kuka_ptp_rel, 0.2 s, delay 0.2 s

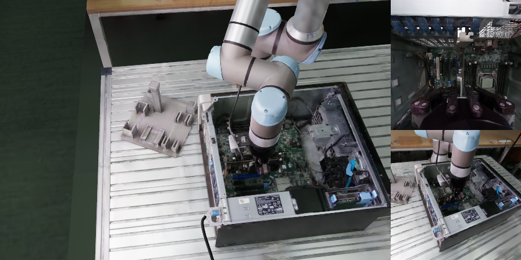R joints 61 -85 121 -123 -87 -119, 457 -89 100, -2 6 -100, -100 -1 2, 16. Camera 943 -330 1055, -55 6 -83, 11 99 0

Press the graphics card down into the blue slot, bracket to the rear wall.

PTP_REL {A1 -0.50, A2 0.97, A3 0.26, A4 -1.03, A5 -0.07, A6 -0.50}
GRIP(5.1)
